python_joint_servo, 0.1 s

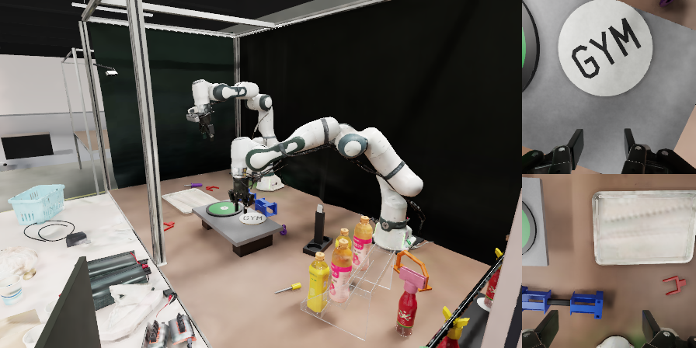R joints 8 -1 1 -93 -1 83 6, 502 -445 448, -15 -4 -99, 4 -100 3, 87. L joints -25 40 -16 -74 12 113 116, 605 99 190, 2 1 -100, -38 93 0, 47. Camera 1284 1222 755, -56 -78 -28, -82 58 0
right.servo_j([0.147, -0.019, 0.018, -1.616, -0.020, 1.451, 0.100])
right.gripper.move(0.087)
left.servo_j([-0.440, 0.698, -0.280, -1.291, 0.209, 1.977, 2.033])
left.gripper.move(0.047)

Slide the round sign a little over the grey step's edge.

left.servo_j([-0.437, 0.699, -0.296, -1.272, 0.199, 1.947, 2.068])
